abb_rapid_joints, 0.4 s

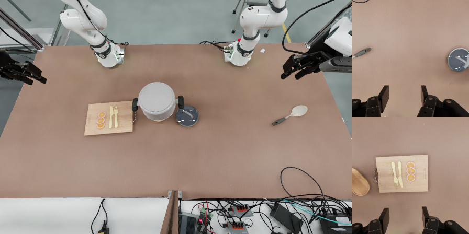R joints 2 -6 -4 -96 3 87 -6, 508 -527 484, -7 5 -100, 7 -100 -5, 55. L joints 0 -10 -6 -100 -3 92 -7, 502 456 490, 1 -6 -100, 1 -100 6, 55. Camera 828 27 939, -34 -2 -94, 0 100 -2
T_ROB_R: MoveAbsJ [1.5,-5.6,-3.8,-96.0,2.7,87.5,-5.5], vmax, fine, tool0;
T_ROB_R: g_MoveTo 55.3;
T_ROB_L: MoveAbsJ [-0.4,-9.8,-6.4,-100.1,-3.4,91.6,-6.8], vmax, fine, tool0;
T_ROB_L: g_MoveTo 55.0;

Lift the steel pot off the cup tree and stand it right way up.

T_ROB_R: MoveAbsJ [1.5,-15.3,-9.5,-125.2,33.7,107.1,-16.6], vmax, fine, tool0;
T_ROB_R: g_MoveTo 54.5;
T_ROB_L: MoveAbsJ [-4.2,-21.6,-3.5,-131.3,-34.7,118.5,0.7], vmax, fine, tool0;
T_ROB_L: g_MoveTo 55.5;
